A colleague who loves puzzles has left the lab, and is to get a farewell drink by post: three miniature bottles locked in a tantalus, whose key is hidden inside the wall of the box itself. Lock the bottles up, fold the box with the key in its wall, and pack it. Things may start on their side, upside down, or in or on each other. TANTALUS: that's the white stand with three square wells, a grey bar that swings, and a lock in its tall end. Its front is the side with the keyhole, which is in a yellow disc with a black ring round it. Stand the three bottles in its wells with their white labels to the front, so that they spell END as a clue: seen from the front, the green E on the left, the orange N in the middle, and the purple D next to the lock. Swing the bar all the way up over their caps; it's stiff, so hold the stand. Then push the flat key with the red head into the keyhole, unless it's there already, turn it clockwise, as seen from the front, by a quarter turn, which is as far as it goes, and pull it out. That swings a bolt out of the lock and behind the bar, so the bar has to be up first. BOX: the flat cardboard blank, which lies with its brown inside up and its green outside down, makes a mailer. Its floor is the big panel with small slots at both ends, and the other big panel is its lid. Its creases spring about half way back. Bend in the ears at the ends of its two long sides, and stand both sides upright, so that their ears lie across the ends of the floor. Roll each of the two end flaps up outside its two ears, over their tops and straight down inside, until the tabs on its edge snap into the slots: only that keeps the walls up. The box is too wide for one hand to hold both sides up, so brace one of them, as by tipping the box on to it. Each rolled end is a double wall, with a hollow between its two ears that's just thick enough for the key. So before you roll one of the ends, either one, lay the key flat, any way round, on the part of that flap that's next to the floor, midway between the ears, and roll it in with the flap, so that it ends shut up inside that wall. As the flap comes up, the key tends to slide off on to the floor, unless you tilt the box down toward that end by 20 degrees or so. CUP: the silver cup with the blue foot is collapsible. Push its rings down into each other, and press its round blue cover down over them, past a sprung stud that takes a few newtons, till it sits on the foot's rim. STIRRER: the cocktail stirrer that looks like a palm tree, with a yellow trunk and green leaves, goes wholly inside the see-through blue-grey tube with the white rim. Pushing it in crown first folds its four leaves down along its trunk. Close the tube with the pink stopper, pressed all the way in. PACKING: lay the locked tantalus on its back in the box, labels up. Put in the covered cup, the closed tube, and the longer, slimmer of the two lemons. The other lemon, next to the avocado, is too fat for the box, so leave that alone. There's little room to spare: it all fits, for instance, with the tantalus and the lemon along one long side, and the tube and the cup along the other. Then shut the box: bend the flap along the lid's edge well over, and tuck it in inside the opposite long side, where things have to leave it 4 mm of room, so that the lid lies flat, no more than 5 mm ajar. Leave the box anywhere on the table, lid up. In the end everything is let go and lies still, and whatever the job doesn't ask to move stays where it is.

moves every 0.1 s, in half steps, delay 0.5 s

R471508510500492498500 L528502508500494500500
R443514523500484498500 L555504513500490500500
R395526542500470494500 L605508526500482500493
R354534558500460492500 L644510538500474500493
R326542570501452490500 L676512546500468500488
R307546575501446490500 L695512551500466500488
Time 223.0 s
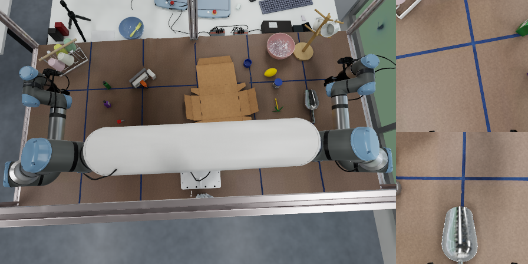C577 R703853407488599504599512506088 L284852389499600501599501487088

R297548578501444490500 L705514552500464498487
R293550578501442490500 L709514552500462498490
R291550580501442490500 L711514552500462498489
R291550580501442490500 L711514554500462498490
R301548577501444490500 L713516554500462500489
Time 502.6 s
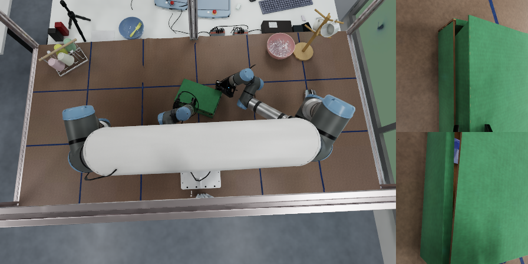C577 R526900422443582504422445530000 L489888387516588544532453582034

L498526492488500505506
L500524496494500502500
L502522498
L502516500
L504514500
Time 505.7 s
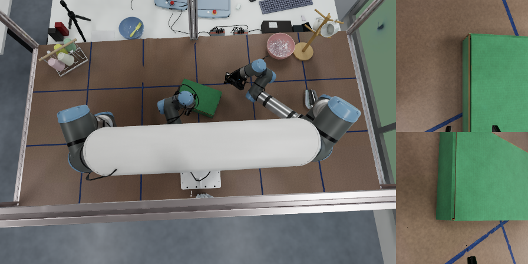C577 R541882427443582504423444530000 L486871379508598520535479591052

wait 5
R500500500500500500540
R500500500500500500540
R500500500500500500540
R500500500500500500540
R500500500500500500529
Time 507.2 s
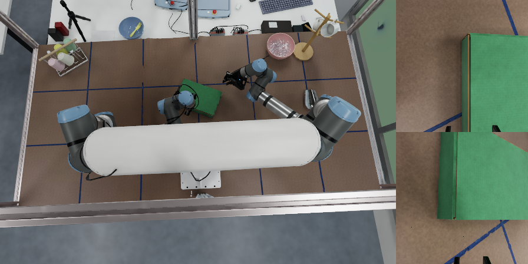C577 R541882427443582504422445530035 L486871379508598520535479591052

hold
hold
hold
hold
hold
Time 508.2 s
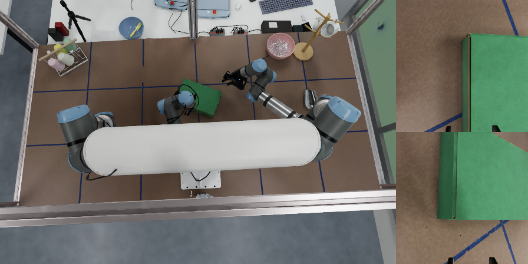C577 R541882427443582504422445530045 L486872379508598520535479591052

hold
hold
hold
hold
hold
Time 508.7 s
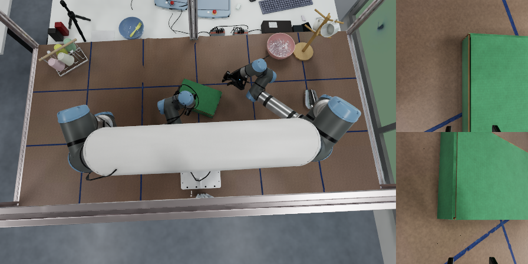C577 R541882427443582504422445530045 L486871379508598520535479591052

done
